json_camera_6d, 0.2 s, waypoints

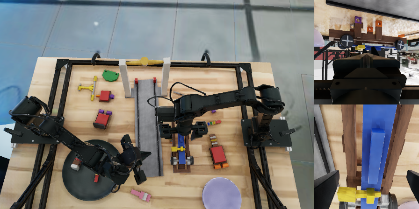R 101 144 964, -1 62 78, 100 -4 5, 78. L -35 196 918, 82 -15 56, -40 -83 37, 0. Camera 1037, 2 -40 -92
{"right": {"position": [0.101, 0.144, 0.964], "rotation": [-0.059, -0.783, 0.620, 0.998, -0.038, 0.047], "gripper": 0.078}, "left": {"position": [-0.035, 0.196, 0.918], "rotation": [-0.411, 0.532, 0.740, -0.405, -0.834, 0.374], "gripper": 0.000}}

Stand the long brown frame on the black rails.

{"right": {"position": [0.101, 0.147, 0.968], "rotation": [-0.019, -0.780, 0.626, 1.000, -0.006, 0.024], "gripper": 0.079}, "left": {"position": [-0.035, 0.196, 0.918], "rotation": [-0.412, 0.531, 0.741, -0.404, -0.835, 0.374], "gripper": 0.000}}
